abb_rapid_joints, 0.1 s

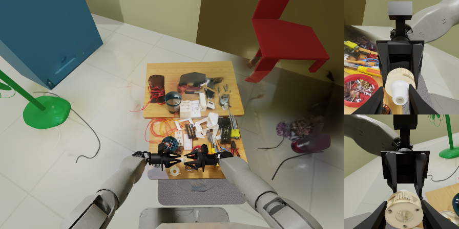R joints -10 -12 31 39 -28 27 80, 400 -11 166, 0 100 0, 94 0 -35, 40. L joints 13 17 -40 -39 37 -28 79, 407 27 170, 0 -100 1, -94 0 34, 30. Torso joints -414. Base. Camera 158 59 1059, 50 0 -86, -1 -100 -1
T_ROB_R: MoveAbsJ [-10.0,-12.5,31.0,39.1,-27.8,26.6,80.3], vmax, fine, tool0;
T_ROB_R: g_MoveTo 40.3;
T_ROB_L: MoveAbsJ [12.7,16.8,-40.3,-39.5,37.1,-28.1,78.8], vmax, fine, tool0;
T_ROB_L: g_MoveTo 29.7;
Set_torso [-414.1];
Set_base [0.0,0.0,0.0];

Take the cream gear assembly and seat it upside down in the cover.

T_ROB_R: MoveAbsJ [-10.0,-12.5,30.9,39.1,-27.8,26.6,79.8], vmax, fine, tool0;
T_ROB_R: g_MoveTo 34.2;
T_ROB_L: MoveAbsJ [12.4,16.8,-40.5,-40.3,36.7,-27.2,78.2], vmax, fine, tool0;
T_ROB_L: g_MoveTo 23.1;
